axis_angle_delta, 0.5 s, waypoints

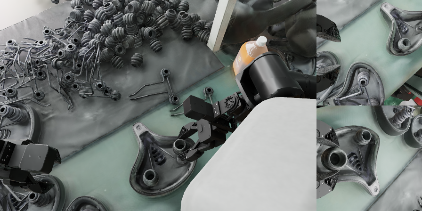R 272 -71 133, 16 54 -83, 84 -52 -18, 50. L 370 262 229, -17 -19 -97, -77 64 0, 50. Camera 145 87 873, 35 -22 -91, -52 -85 0

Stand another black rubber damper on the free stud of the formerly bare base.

right position: -0.7 0.3 -0.7; rotation: -0.08 -0.19 0.98 0.8; gripper: 0.8
left position: 0.0 0.0 0.1; rotation: -0.45 0.07 0.89 0.2
